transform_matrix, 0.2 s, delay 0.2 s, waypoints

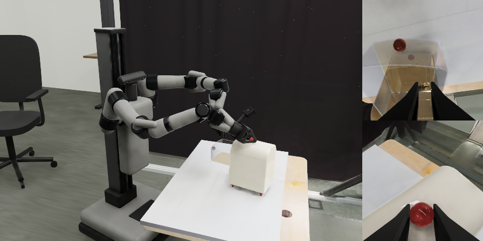R 712 7 227, 50 67 -55, 80 -60 0, 27. L 556 31 195, 24 1 -97, -4 100 0, 14. Base. Camera 1170 -1187 764, -53 77 -34, 82 57 0
right matrix: 0.328 0.802 0.500 0.712 0.440 -0.598 0.670 0.007 0.836 0.000 -0.549 0.227; gripper: 0.027
left matrix: -0.969 -0.044 0.242 0.556 -0.042 0.999 0.013 0.031 -0.242 0.002 -0.970 0.195; gripper: 0.014
base: 0.000 0.000 0.000

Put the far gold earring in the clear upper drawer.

right matrix: 0.335 0.792 0.510 0.712 0.435 -0.610 0.662 0.007 0.836 0.000 -0.549 0.227; gripper: 0.021
left matrix: -0.969 -0.033 0.245 0.559 -0.034 0.999 0.001 0.022 -0.245 -0.008 -0.970 0.200; gripper: 0.008
base: -0.001 0.000 0.001
